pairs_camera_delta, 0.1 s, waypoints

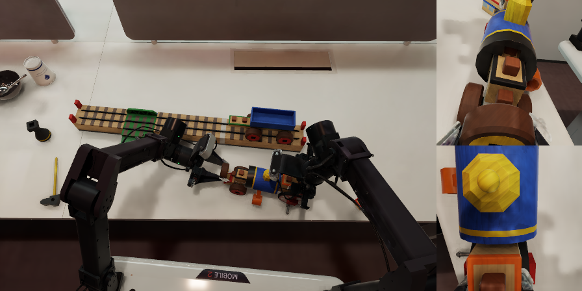R 203 99 800, -27 36 90, 24 -88 42, 31. L 11 75 863, 92 36 11, -21 74 -64, 51. Camera 878, 0 -44 -90

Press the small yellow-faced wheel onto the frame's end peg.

R: position x=+0 y=+0 z=+0 rotation rx=-0.3 ry=+0.1 rz=-0.1 grip=-31 | L: position x=+1 y=-1 z=-6 rotation rx=+0.2 ry=+1.0 rz=+0.0 grip=-41
